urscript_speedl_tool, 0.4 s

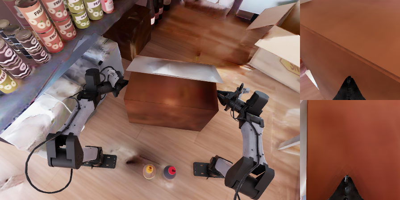R 349 710 435, -59 25 77, 18 97 -18, 0. L -107 712 491, 82 30 48, 50 3 -86, 0. Camera 975, 1 88 48, 100 -1 0

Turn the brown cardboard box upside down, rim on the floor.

speedl(in_tool([0.105, 0.003, -0.048, -0.08, 0.45, -0.07]), a=5) # right
rq_move(255) # right
speedl(in_tool([-0.010, -0.088, -0.045, 0.39, -0.07, 0.04]), a=5) # left
rq_move(255) # left
